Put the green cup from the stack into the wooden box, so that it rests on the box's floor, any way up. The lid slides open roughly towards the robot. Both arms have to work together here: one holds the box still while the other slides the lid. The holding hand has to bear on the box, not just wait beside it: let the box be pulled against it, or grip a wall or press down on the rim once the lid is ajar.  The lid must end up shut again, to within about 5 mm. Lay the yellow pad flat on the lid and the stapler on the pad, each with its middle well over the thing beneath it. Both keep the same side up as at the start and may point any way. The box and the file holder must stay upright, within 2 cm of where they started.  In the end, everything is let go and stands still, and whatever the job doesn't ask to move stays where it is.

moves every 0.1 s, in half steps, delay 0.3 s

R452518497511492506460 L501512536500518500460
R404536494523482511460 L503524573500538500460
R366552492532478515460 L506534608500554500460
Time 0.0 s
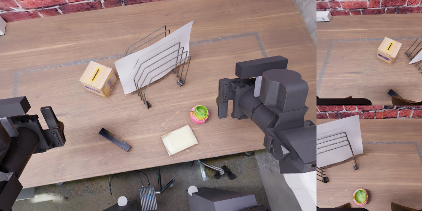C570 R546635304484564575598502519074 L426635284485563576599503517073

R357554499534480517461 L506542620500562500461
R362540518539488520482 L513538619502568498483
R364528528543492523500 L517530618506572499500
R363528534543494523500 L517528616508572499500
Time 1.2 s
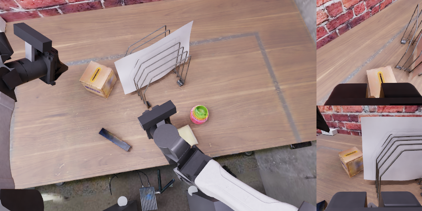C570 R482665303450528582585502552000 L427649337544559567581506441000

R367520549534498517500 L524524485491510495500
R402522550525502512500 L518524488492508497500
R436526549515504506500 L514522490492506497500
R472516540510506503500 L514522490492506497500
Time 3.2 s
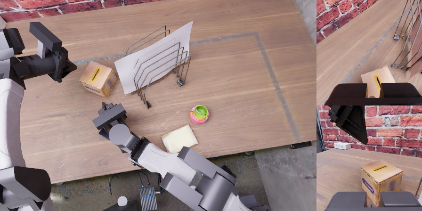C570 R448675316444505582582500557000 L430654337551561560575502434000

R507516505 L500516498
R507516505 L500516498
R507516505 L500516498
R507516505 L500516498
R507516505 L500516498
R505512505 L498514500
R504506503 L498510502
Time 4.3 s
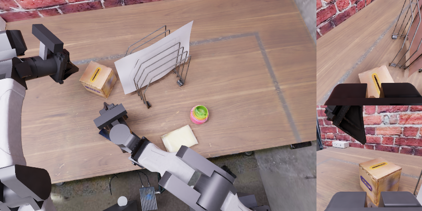C570 R449677316445506583583499555000 L431656337552562559575500434000

hold
hold
hold
hold
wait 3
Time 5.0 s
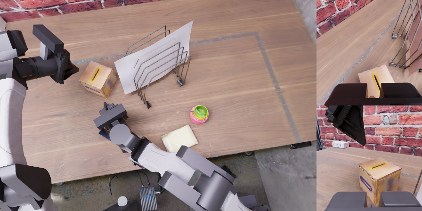C570 R449677316445506583583499555000 L431656337552562559575500433000

R487514516 L517514519
R473526532500502500500 L537530538
R468530540 L555542555
R474530537498502498500 L565548564
R486520526 L552538560
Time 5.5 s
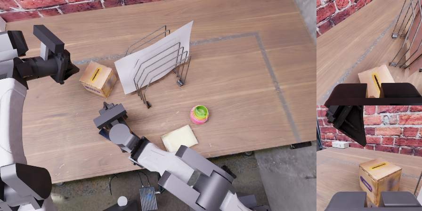C570 R448677318445505583583499555000 L431657338552562558574500433000

R489514519 L533526553506492503500
R492514515497500495500 L512512542508490503500
R492518513497500493500 L503508535508490503500
R494522511495498493500 L498508530508492503500
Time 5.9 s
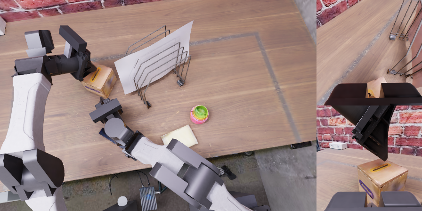C570 R443680324446503584584500554000 L444669345556563554571497430000

R499522510495498491500 L496514528506492503500
R503520508495498493500 L495520518502492502500
R503518508495498493500 L497520510501492504500
R501516506495496493500 L494532499499494504500
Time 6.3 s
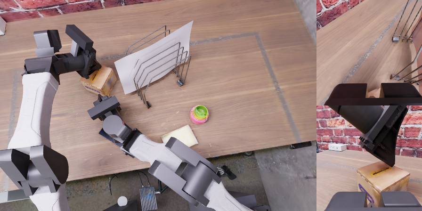C570 R442680326447503585585500553000 L445670348555562557572499431000

R499516506495496493500 L492542487497494504500
R499516506495496493500 L490554472493494503500
R499516506495496493500 L487564466489492504500
R501516510495496495500 L484568455485492504500
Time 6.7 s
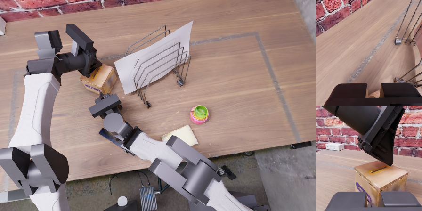C570 R443680328448503585585500552000 L445670350555558559572502431000

R506514517497496495500 L480570444481492503500
R507512519 L478568430477492503500
R511512522 L478568418471492504500
R511512520 L477568410467492501500
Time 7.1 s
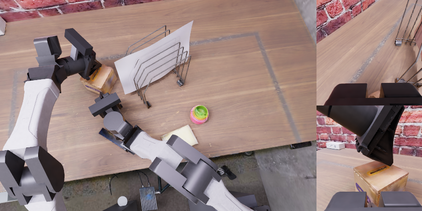C570 R443681328446504584584499554000 L445670350555553564572508431000

R513512518497502495500 L477568408467492501500
R514512516497502495500 L478566406467494501500
R514512516497502495500 L478564404467494501500
R514512516497504495500 L480564404467494501500
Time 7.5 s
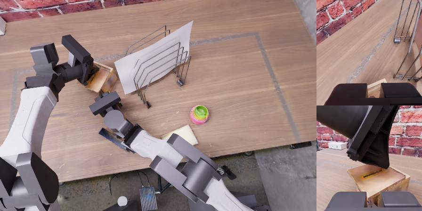C570 R442681329445504583583500555000 L443670345555553565572510432000

R514512516497504495500 L480562402468494499500
R510512512497504495500 L482562404468494499500
R509512505497504495500 L483562409468494499500
R507510497497504495500 L488546419468494499500
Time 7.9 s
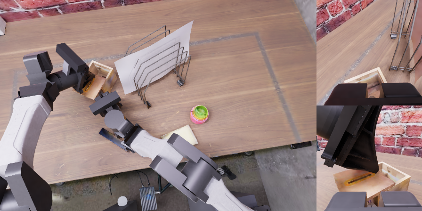C570 R442681329445504583583500555000 L439670337554553565572510432000

R502508488497504495500 L490530428468494499500
R504496474497504495500 L494498443468494499500
R506484462497504495500 L499466453470494500500
R519468452497504495500 L499434467476494498500
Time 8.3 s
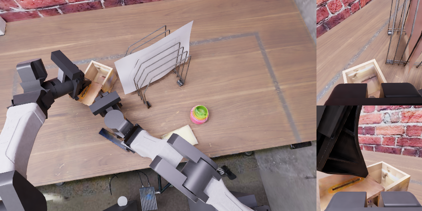C570 R442681328445504583583499555000 L437670332554554565572510432000

R528438450 L496404489488494502500
R529408438 L489394490492494503500
R532396434503498507500 L485400482492494503500
R533412438503498505500 L485442476488494500500
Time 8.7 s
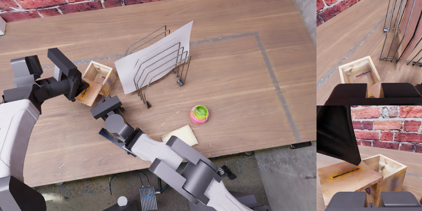C570 R445684325447508585585497553000 L437665328554559559573502431000

R531434444 L490480472486496500500
R522458459 L489510476484496500500
R515470470 L490514482488496500500
R507474481 L491506491494496501500
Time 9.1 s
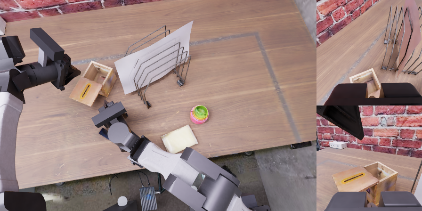C570 R451672315447506585585498553000 L436647329554558561573504432000

R504472484 L491498495
R502470486 L490494497
R502470486 L490494497
R500470486 L490494497
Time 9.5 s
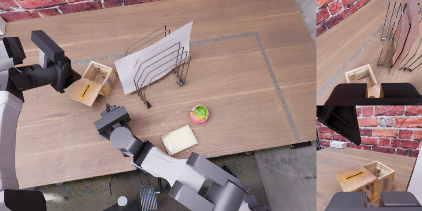C570 R453672313447507585585497553000 L436649327554561558573500432000

R500470486 L490494497
R500470486 L490494499
R500470486 L490494499
R500472486 L492494499
R499474490 L492494499
R499486494 L494494499
R501500496 L494494499
R501504496 L494494499
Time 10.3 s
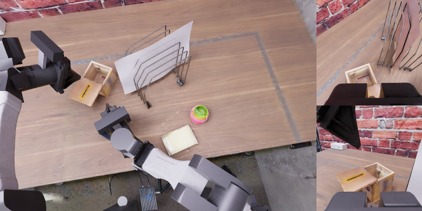C570 R453668312447505585585498553000 L436649327554561558573499432000

R501504496 L494494499
R503504496 L494494499
R501504496 L494494499
L496494499
L496492499
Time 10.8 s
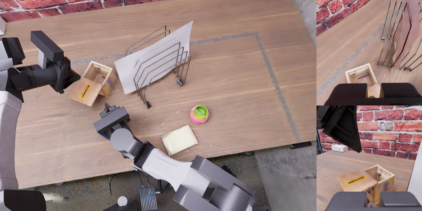C570 R453668312447505585585498553000 L436650327554562558574499432000

L498492500
L500492500
R551494483492506499500 L546498478500498502500
R600488468488512496500 L593506457499498504500
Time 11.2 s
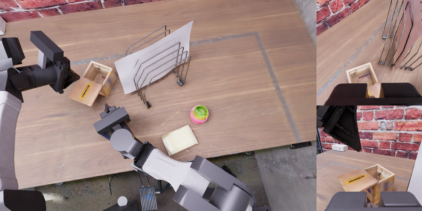C570 R453668312447506584584498553000 L435650327553562558574500433000

R640480456484518496500 L632508439497496506500
R646470459484520500500 L660490445503498507500
R647478465482522501500 L654480458511496506500
R653494466480524497500 L639484462511490506500
R655506462477524495500 L631494463507486505500
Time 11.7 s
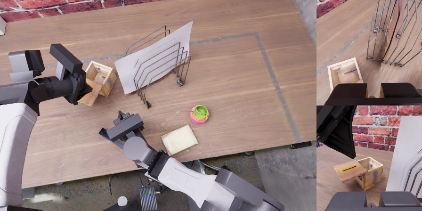C570 R470664303451512586587497550000 L452655315552568552573497432000

R654512458475522490500 L633500463506486503500
R654514456475522490500 L637502462504486503500
R654516454473522490500 L637502460502486500500
R655524450470520487500 L639502464502484500500
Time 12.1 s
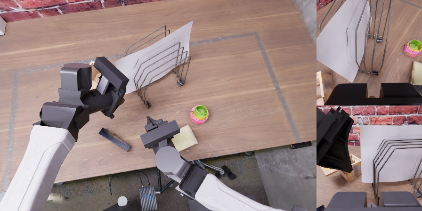C570 R495658296460518590592501540000 L476656307549570552572501431000

R655530448468518485500 L640504466500484500500
R652536444466516485500 L642514470498486500500
R649544437462512482500 L647522479496486499500
R645548433458510482500 L632540509498486500500
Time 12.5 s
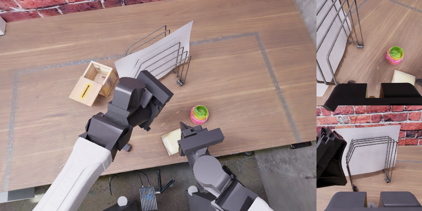C570 R517653291471522593596503529000 L497657299547571552572503431000

R640546430456506481500 L614554535498486498500
R611536436460500486500 L569544539500488498500
R577520443467494491500 L532524531501488496500
R532516458474484496500 L512500518503492494500
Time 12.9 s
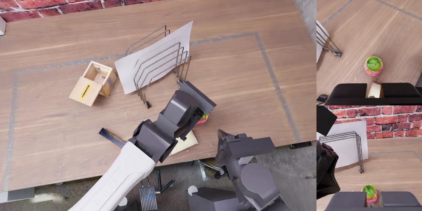C570 R548653283489533594599502511000 L523663295545574550573502431000

R506516471480480499500 L512484514505496493500
R488510482488480500500 L514484512505496493500
R483500491494484501500 L513484510505498493500
R486492498498488502500 L513484510505498493500
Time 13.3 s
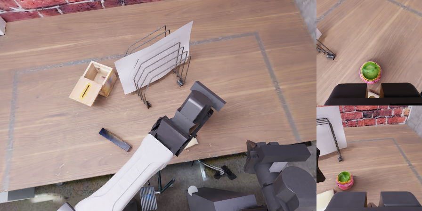C570 R562654276496544590600499505000 L526669297542575551575502434000

R492490503500492502500 L515484510505498493500
R493490503500494502500 L513486510505498495500
R495488503 L513486510505498495500
R495488503 L513486508505498495500
